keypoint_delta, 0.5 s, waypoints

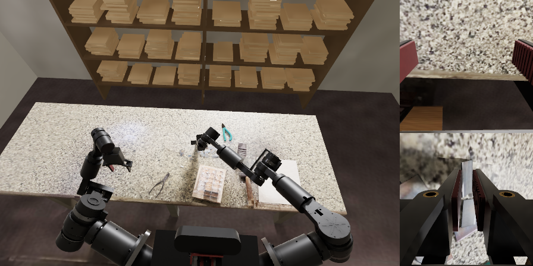R -4 1220 754, -6 83 55, -9 -55 83, 11. L -435 1098 484, -2 100 -3, 100 2 -3, 86. Camera 1249, 0 83 56, 100 0 0

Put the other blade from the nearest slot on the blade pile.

R500467488502503496501498503 L500500500
